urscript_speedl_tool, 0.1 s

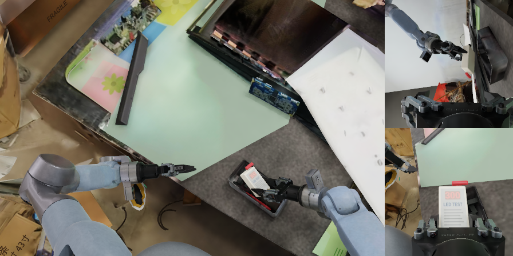R 222 1275 264, -66 69 31, 69 38 62, 53. L 10 1230 312, 99 -9 5, 7 98 18, 103. Camera 1669, 0 94 35, 100 0 0

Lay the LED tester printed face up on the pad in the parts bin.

speedl(in_tool([-0.073, 0.056, -0.023, -0.57, -0.63, -0.83]), a=5) # right
rq_move(161) # right
speedl(in_tool([0.000, 0.000, 0.000, 0.00, 0.00, 0.00]), a=5) # left
rq_move(0) # left
